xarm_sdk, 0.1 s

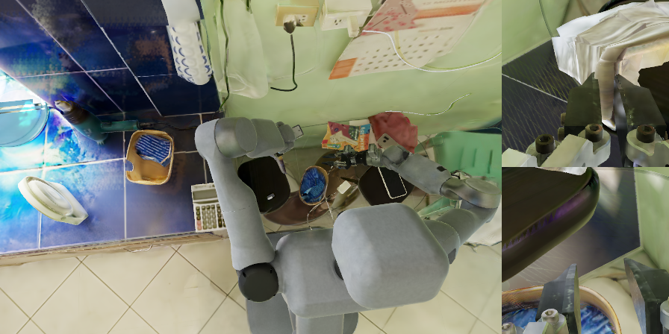R 414 -156 170, 20 83 -53, 94 -32 -14, 29. L 459 82 295, 20 -1 -98, -92 -34 -19, 9. Camera 63 222 1569, 25 -3 -97, -12 -99 0
right.set_servo_cartesian([413.6, -156.4, 170.3, -165.0, -57.0, 58.4])
right.set_gripper_position(281)
left.set_servo_cartesian([458.8, 82.3, 295.3, -169.3, -4.5, -70.9])
left.set_gripper_position(86)

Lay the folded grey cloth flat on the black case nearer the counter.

right.set_servo_cartesian([413.4, -156.4, 170.1, -165.0, -57.0, 58.5])
right.set_gripper_position(286)
left.set_servo_cartesian([418.4, 96.1, 270.2, -170.1, -4.1, -70.8])
left.set_gripper_position(0)
